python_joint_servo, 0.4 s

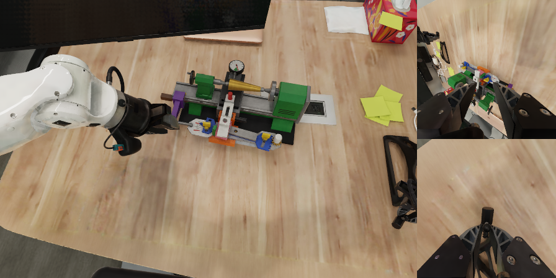R joints 23 -15 -60 -79 -26 -49 37, 325 -496 52, -8 5 -100, 56 83 0, 12. L joints -7 -19 12 -120 19 -29 -42, 400 118 234, 27 -50 -82, -4 84 -53, 34. Camera 81 -15 802, 47 6 -88, 13 -99 0
right.servo_j([0.404, -0.266, -1.046, -1.380, -0.451, -0.862, 0.640])
right.gripper.move(0.012)
left.servo_j([-0.120, -0.327, 0.214, -2.089, 0.339, -0.503, -0.741])
left.gripper.move(0.034)

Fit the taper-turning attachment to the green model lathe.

right.servo_j([0.494, -0.408, -1.041, -1.519, 0.040, -0.707, 0.952])
right.gripper.move(0.000)
left.servo_j([-0.120, -0.364, 0.176, -2.177, 0.099, -0.198, -0.736])
